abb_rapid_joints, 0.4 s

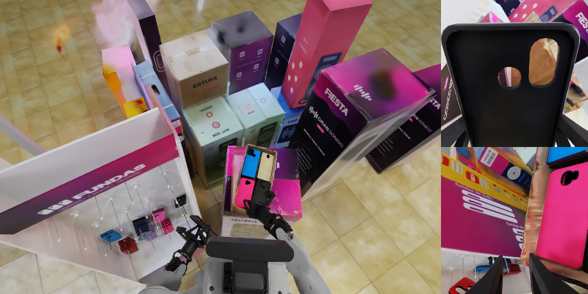R joints 15 -26 20 129 -82 -32 -33, 429 -45 205, 65 58 -49, 8 -69 -72, 24. L joints -43 31 -12 -121 62 -4 6, 328 152 104, 87 -45 -20, -17 -66 73, 73. Camera 71 54 1348, 49 3 -87, 6 -100 0
T_ROB_R: MoveAbsJ [15.3,-26.0,19.8,129.4,-82.1,-32.0,-33.4], vmax, fine, tool0;
T_ROB_R: g_MoveTo 23.7;
T_ROB_L: MoveAbsJ [-43.2,31.3,-12.2,-120.5,61.9,-4.2,6.1], vmax, fine, tool0;
T_ROB_L: g_MoveTo 73.1;

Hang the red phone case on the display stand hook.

T_ROB_R: MoveAbsJ [9.1,-22.2,24.8,129.1,-75.7,-33.9,-53.2], vmax, fine, tool0;
T_ROB_R: g_MoveTo 20.9;
T_ROB_L: MoveAbsJ [-43.0,24.2,-12.7,-114.5,49.2,-15.9,-2.8], vmax, fine, tool0;
T_ROB_L: g_MoveTo 67.7;
